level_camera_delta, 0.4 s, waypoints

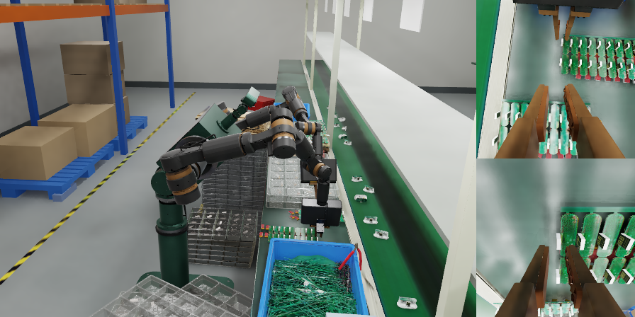R 305 821 1418, 2 98 21, -99 -1 13, 12. L 322 722 1538, 0 86 -51, -100 1 3, 12. Base. Camera 865, 0 34 94, 100 0 0

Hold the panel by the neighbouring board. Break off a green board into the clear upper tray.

R500500500500500500499 L486571430501511502498 B500500499
